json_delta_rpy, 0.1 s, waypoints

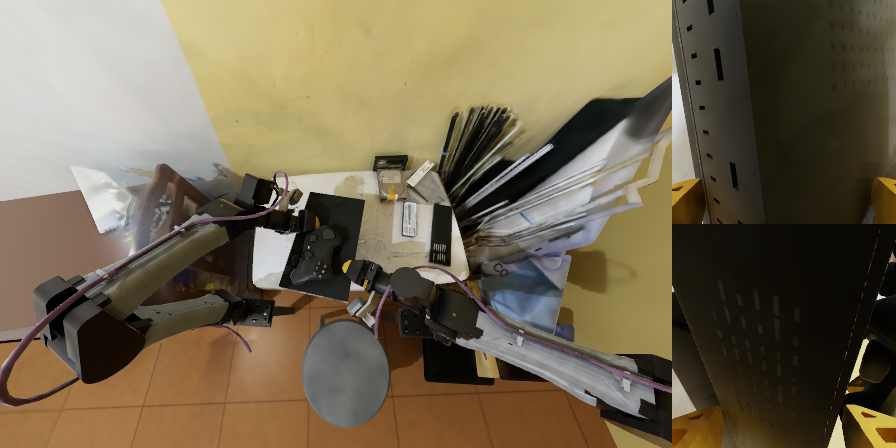R 122 -43 353, 37 81 -45, 11 45 89, 51. L 254 91 347, 15 -72 -67, -15 -69 71, 74. Camera 27 -24 874, 41 5 -91, 6 -100 -3

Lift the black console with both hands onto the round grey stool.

{"right": {"position": {"x": -9.7, "y": 3.6, "z": 48.1}, "rotation": {"roll": 3.3, "pitch": -1.4, "yaw": -0.3}, "grip": 0.52}, "left": {"position": {"x": -31.9, "y": -15.4, "z": 38.8}, "rotation": {"roll": -4.2, "pitch": -1.7, "yaw": -3.4}, "grip": 0.75}}
